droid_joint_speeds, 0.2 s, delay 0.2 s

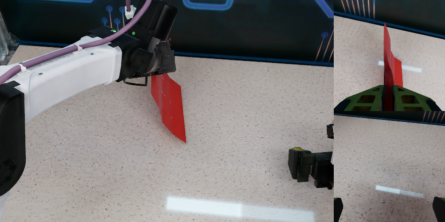R joints 6 85 24 37 -4 -4, 384 -254 90, 89 16 -42, 19 -98 3, 93. L joints -27 115 97 -25 -20 -31, 517 102 184, 77 0 -63, 13 -98 16, 8. Camera -119 0 705, 68 8 -73, 12 -99 0

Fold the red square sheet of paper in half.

[0.00, 0.00, 0.00, 0.00, 0.00, 0.00, 0.00, 0.00, 0.00, -0.09, 0.05, -0.01, 0.03, 0.96]
